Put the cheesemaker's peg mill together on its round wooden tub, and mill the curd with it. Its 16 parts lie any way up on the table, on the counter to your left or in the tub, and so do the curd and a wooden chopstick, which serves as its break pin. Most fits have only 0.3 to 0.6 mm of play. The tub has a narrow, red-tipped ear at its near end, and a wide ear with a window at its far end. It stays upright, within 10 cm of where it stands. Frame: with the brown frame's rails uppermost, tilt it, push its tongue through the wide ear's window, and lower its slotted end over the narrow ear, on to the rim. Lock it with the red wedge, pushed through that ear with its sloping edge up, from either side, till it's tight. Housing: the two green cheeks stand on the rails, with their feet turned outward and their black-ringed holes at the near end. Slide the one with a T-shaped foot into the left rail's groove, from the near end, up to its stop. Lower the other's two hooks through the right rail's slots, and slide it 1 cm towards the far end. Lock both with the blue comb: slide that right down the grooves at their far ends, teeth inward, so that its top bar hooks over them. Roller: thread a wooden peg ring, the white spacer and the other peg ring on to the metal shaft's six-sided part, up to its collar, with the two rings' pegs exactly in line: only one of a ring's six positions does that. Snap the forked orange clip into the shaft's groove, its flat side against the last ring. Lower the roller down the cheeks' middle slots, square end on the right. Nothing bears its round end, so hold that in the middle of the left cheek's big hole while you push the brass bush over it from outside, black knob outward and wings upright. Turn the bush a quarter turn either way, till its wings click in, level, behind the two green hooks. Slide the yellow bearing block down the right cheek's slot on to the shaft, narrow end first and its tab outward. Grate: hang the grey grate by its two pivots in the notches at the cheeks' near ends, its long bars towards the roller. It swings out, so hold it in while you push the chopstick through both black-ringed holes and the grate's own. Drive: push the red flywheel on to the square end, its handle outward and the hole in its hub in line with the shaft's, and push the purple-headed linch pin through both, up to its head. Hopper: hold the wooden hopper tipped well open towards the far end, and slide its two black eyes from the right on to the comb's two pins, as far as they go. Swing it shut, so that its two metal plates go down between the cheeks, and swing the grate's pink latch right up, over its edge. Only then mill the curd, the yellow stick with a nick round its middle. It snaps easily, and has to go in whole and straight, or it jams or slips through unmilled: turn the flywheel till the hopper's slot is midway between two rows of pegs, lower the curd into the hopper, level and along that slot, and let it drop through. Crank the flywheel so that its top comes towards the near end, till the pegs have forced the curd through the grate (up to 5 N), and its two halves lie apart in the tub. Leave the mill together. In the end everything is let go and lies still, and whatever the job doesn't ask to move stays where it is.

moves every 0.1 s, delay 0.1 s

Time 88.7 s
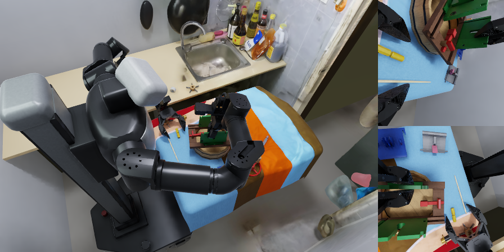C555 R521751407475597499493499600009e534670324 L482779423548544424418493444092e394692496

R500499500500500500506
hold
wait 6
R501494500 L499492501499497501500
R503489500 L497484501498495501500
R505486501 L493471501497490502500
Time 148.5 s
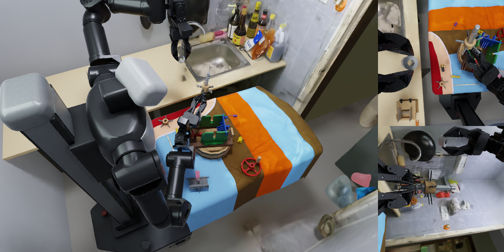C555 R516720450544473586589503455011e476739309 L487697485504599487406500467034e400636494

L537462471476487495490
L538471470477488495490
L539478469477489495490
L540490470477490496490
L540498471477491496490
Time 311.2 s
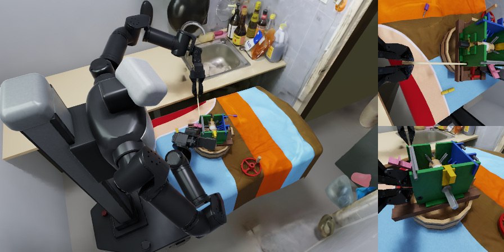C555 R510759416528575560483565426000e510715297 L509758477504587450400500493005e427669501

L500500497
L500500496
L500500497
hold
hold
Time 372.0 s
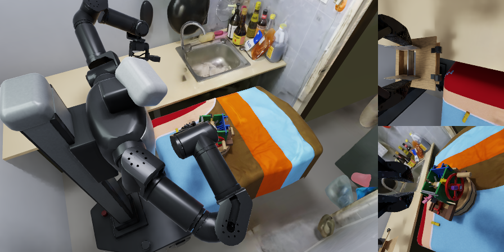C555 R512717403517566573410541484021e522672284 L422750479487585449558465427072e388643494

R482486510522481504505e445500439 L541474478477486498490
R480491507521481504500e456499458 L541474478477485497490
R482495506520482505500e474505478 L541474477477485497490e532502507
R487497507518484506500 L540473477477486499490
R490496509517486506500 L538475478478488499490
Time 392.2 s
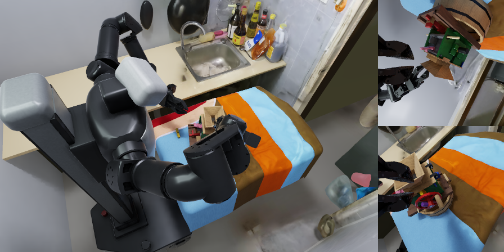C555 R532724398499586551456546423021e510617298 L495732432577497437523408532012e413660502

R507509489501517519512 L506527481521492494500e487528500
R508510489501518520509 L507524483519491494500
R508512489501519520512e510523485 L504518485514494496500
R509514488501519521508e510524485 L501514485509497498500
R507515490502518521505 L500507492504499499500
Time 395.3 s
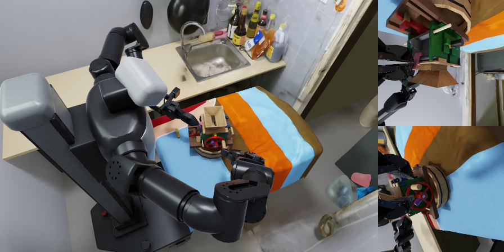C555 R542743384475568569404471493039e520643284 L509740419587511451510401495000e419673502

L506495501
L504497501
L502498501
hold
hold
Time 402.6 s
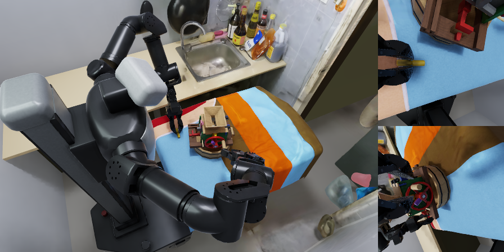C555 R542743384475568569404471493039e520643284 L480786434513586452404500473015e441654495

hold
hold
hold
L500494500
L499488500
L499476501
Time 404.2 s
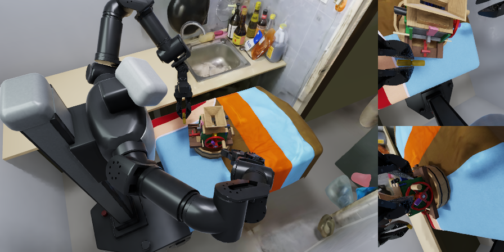C555 R542743384475568569404471493039e520643284 L490744429503588453400498490015e432626487

L530448490503507497500e500486489
L535449489502506497500
L538451489503506497500
L547461488502502497500
L554470487500499497500
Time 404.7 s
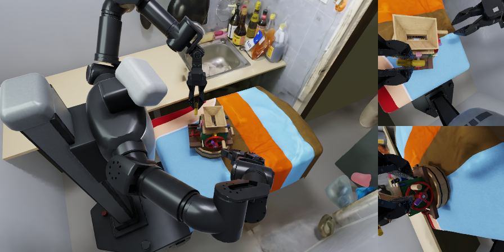C555 R542743384475568569404471493039e520643284 L508716424500591458400501502015e436618479

L549497491496495500500
L542517493492491502500
L523526497493493503500e524526508
L511522499496497501500e513521509
L504518499
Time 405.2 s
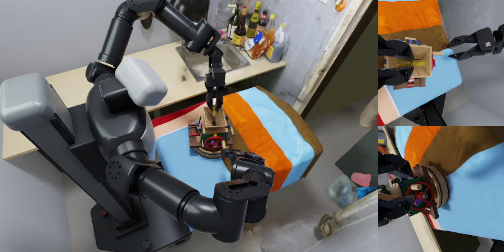C555 R542743384475568569404471493039e520643284 L527718421503587451400500493015e450623475

L501518499
L500517499
L499517500
L499511500
L499505500
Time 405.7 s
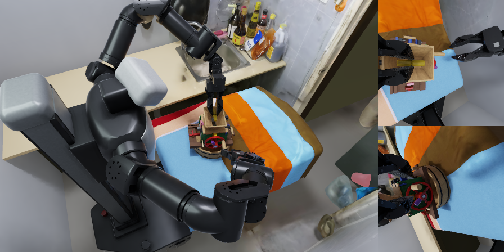C555 R542743384475568569404471493039e520643284 L527726421504586450400500493015e453627476

hold
hold
L500507500
L500514501
L499516501501500501500
L499515501
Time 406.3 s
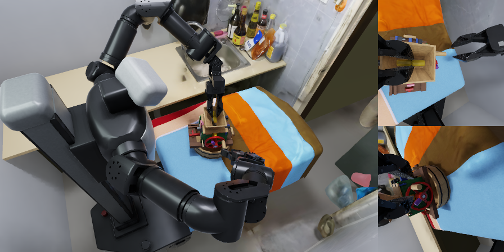C555 R542743384475568569404471493039e520643284 L527729421504587450400500493015e454629477

L500512501
L500510501
L500505500
L500502500
hold
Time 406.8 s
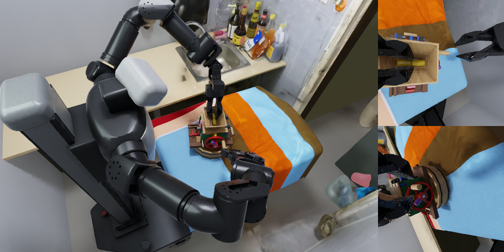C555 R542743384475568569404471493039e520643284 L527734421503587451400500493015e456631477

hold
L500501500500499500514
L500501500500499500505
hold
hold
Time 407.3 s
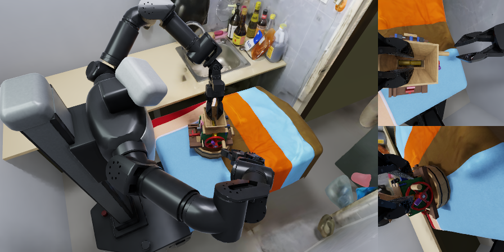C555 R542743384475568569404471493039e520643284 L528734421504587451400500492022e456631477

hold
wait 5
R498505507 L500495503
R497511513 L500489506
R495513514 L500483509
R495513513 L500480511
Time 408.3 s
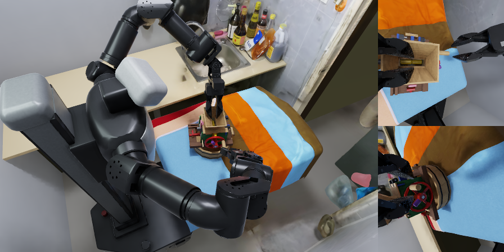C555 R541746387475568569404471493039e521644287 L527731422503587451400499492020e454630477

R495512512 L501481512
R496511511 L501482511
R498507507 L501489507
R499502503 L502496503
hold
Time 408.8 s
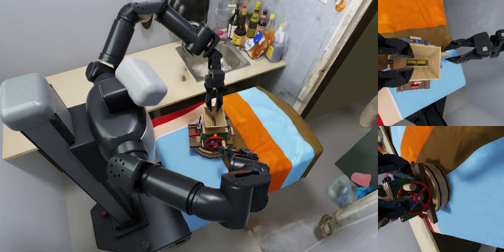C555 R539751392475568569405471493039e524646292 L527724426504587451400500492020e450627478

hold
hold
R500500501501500499461
R500500501501500499461
R499500499500500500470
R499500499500500501486
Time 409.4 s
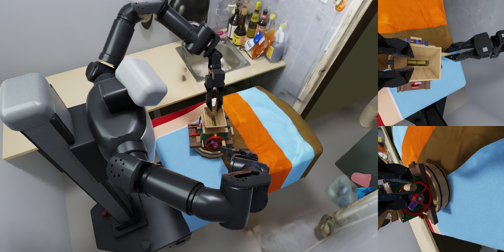C555 R539750392475567570404472493016e524646292 L527724426504587451400500492020e450627478

R499500499500500501485
R500501499500500500485
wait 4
R496496499 L493495502500498498500
R493492499 L487491504499496497500
R490489499 L475484509497490494507
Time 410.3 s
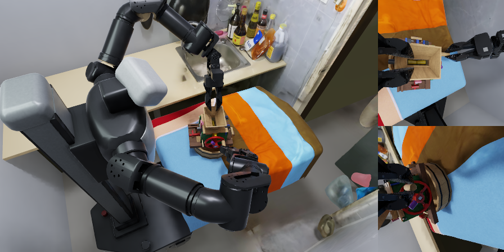C555 R539750392476567570404472493016e524646291 L525723427506587451400501490020e446627480

R488490499 L466481512496486491507
R486491499 L459485512496484490514
R485493499 L458492510496483489511
R484495499 L457504508499484488524
R484497498 L458512506502486488520
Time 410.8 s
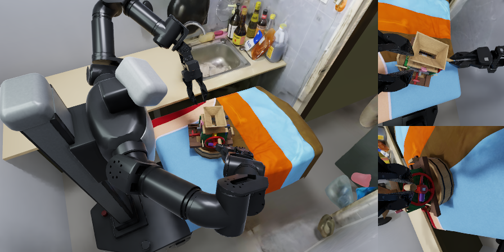C555 R533745392476567570404472493016e521644287 L509718434534581453409518464035e415630491

R483500498 L461527502508492488522e443563518
R483502498 L466539499512497487514e458564513
R484504498 L474548492513503488508
R483506498 L480556490515507490500
R487508498 L485559490513507494500
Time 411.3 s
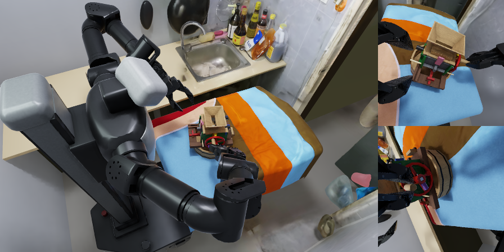C555 R526745391475567570404472493016e520644285 L495735438558577473420548464059e395652498

R488510498 L489556486509507496500
R489512498 L497544490507506496500e551499506
R491513498 L497538491506506498500e552496504
R493514499 L495521492503504501500
R494515499 L499505498
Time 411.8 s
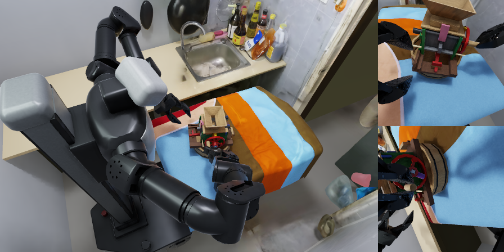C555 R520750391475567570404472493016e520646284 L493756434561576479421558479059e411658502

R497516499e504512501
R499516499e504512502
R502515499
R504515500
R506515500
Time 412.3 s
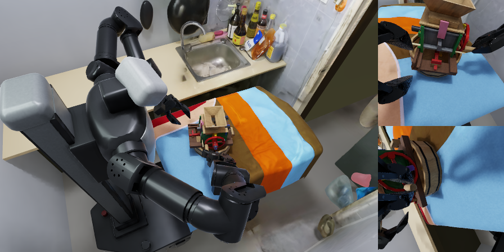C555 R519757390475567570404472493016e522651285 L493756434561577479421557480059e413658502

R507514500 Le506493499
R509512501 Le506492499
R511511501
R513509502
R514508502
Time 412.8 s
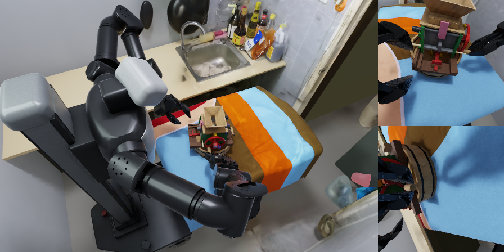C555 R523764390475567570404471493016e525654289 L493756434561577479421558480059e415656501

R514505502
R514504502
R515501502 Le506493499
R516500502 Le507492498
R516497502
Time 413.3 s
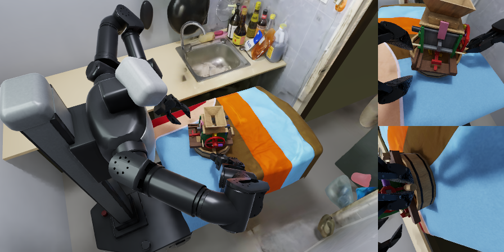C555 R530766391475567570404471493016e527656292 L493756434561576479421558480059e415655501

R515495503
R514493502
R514491502
R513489502
R512487503 Le506493498
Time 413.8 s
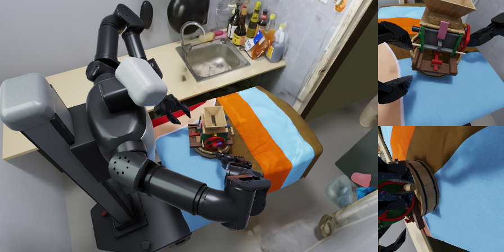C555 R536765391475567570404471493016e527655293 L493756434561576479421558480059e416654501

R510486503 Le507492498
R508485502
R505484502
R504484502
R502489502
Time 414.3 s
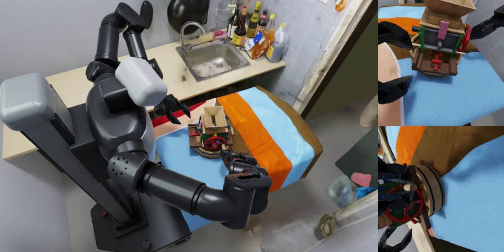C555 R540758392475567570404472494016e526652293 L493756434561576479421558480059e418652500

R500495502
R500498501
hold
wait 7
R500500500500500500519
R500500500500500500519
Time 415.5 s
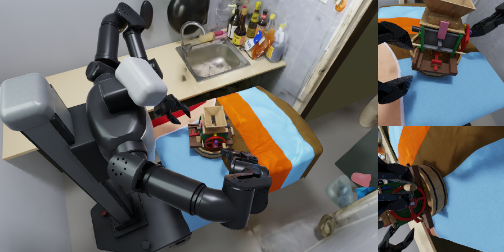C555 R541756392475567570404472493016e526651293 L493756434561576479421558480059e418652500

R500500500500500500517
R500500500500500500508
hold
hold
hold
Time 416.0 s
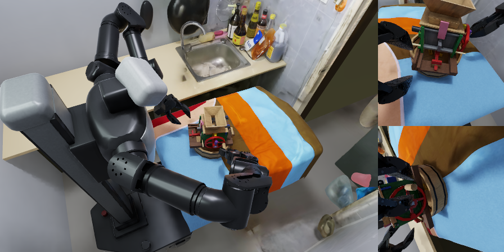C555 R541756392475567570404472493034e526651292 L493756434561576479421558480059e418652500

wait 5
R501495495
R503490490
R506488486
R506487485
R508483481
R509478477
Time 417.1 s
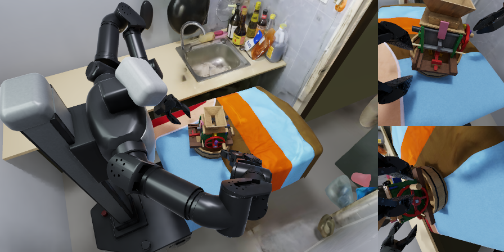C555 R542750386475567570404471493034e523648287 L493756434561576479421558480059e418652500

R510479478
R509482482
R505491490
R502498496
R500501498
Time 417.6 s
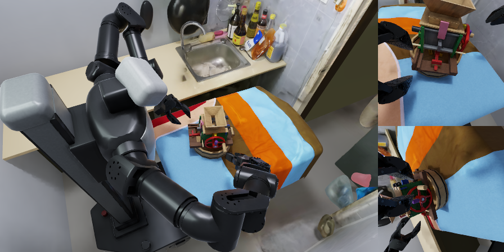C555 R546742379475567570404472493034e518646280 L493756434561576479421558480059e418652500

R500501498
hold
R500502499
R500502499
R500502499
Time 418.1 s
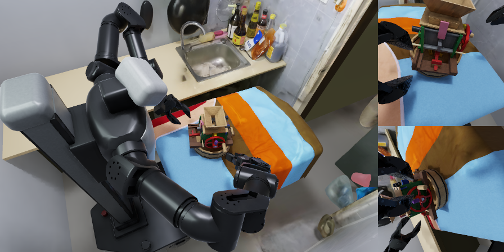C555 R546742378475567570404472493034e517646280 L493756434561576479421558480059e418652500

R500502499
R500502499
hold
hold
hold
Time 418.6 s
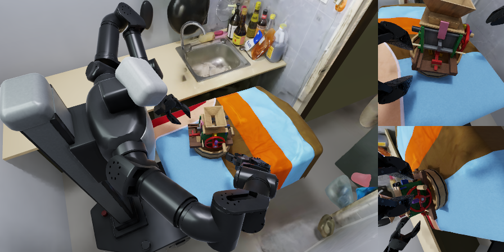C555 R546742378475567570404472493034e517646280 L493756434561576479421558480060e418652500

hold
hold
hold
